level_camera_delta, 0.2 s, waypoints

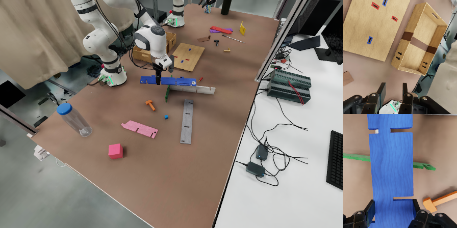R -100 719 805, -7 99 9, -3 8 -100, 64. L 223 481 1389, -56 81 17, -82 -56 -7, 32. Camera 858, -2 81 59, 100 2 0

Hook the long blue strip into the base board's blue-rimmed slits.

R520474578493478501460 L456540437486518518501
